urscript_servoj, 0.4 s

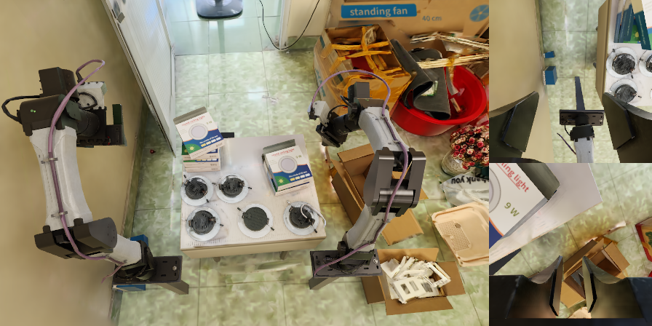R joints -5 102 82 -52 -31 -67, 387 -285 112, 30 49 -82, 91 -42 8, 26. L joints 12 86 111 -87 5 10, 280 359 305, 49 0 -87, 0 -100 0, 87. Camera -165 -12 962, 49 1 -87, -3 -100 -2
servoj([-0.0877, 1.7881, 1.4252, -0.9113, -0.5356, -1.1719]) # right
rq_move(177) # right
servoj([0.2030, 1.5000, 1.9396, -1.5099, 0.0917, 0.1812]) # left
rq_move(0) # left

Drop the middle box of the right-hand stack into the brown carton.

servoj([0.1503, 2.0950, 1.8932, -1.4023, -0.6903, -1.5370]) # right
rq_move(175) # right
